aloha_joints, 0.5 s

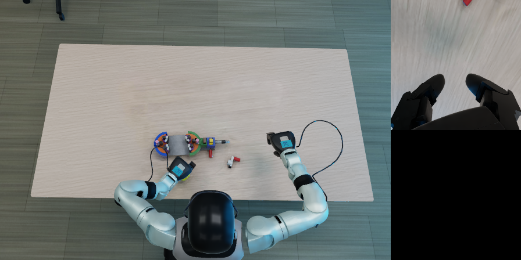R joints -65 -85 80 6 0 3 -12, 323 -262 149, 1 1 -100, 90 44 2, 30, tips -11 63 126, -11 100 124, -47 42 56. L joints -61 59 -105 -19 20 40 27, 225 103 30, 2 -1 -100, 61 -79 2, 56, tips 14 47 128, 16 113 132, 46 40 54. Camera 59 57 1200, 30 0 -95, 3 -100 1
[-1.068, 1.027, -1.834, -0.334, 0.355, 0.701, 0.472, 0.60, 0.014, 0.047, 0.128, 0.016, 0.113, 0.132, 0.046, 0.040, 0.054, -1.134, -1.489, 1.398, 0.112, -0.005, 0.053, -0.201, 0.32, -0.011, 0.063, 0.126, -0.011, 0.100, 0.124, -0.047, 0.042, 0.056]

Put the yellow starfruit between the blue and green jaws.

[-1.241, 1.192, -1.826, -0.417, 0.346, 0.499, 0.380, 0.14, 0.014, 0.046, 0.128, 0.016, 0.114, 0.132, 0.046, 0.040, 0.054, -1.134, -1.489, 1.398, 0.112, -0.005, 0.053, -0.201, 0.37, -0.011, 0.063, 0.126, -0.011, 0.100, 0.124, -0.047, 0.042, 0.056]
